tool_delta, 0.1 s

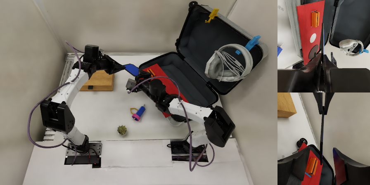R 5 680 527, -65 7 76, 33 -87 36, 50. L -82 660 565, 70 50 51, 35 -86 37, 4. Camera 950, 1 86 52, 100 -2 0

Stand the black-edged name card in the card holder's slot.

R501502501499501501501 L500501499500500501496
